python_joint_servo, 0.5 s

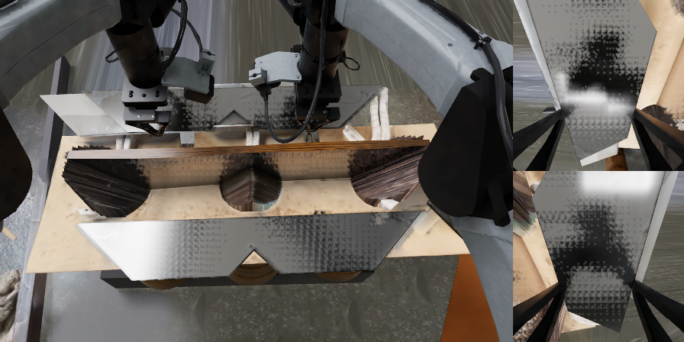R joints 25 147 141 -80 2 -65, 465 -101 61, 9 0 -100, 100 1 9, 92. L joints -19 138 125 -72 -2 70, 463 156 60, 9 1 -100, -100 -1 -9, 92. Camera 58 6 547, 49 -2 -87, -3 -100 1
right.servo_j([0.434, 2.564, 2.469, -1.396, 0.039, -1.143])
right.gripper.move(0.092)
left.servo_j([-0.335, 2.409, 2.179, -1.260, -0.034, 1.230])
left.gripper.move(0.092)

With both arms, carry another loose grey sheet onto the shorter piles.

right.servo_j([0.429, 2.593, 2.500, -1.403, 0.028, -1.138])
right.gripper.move(0.070)
left.servo_j([-0.332, 2.462, 2.259, -1.300, -0.017, 1.249])
left.gripper.move(0.070)
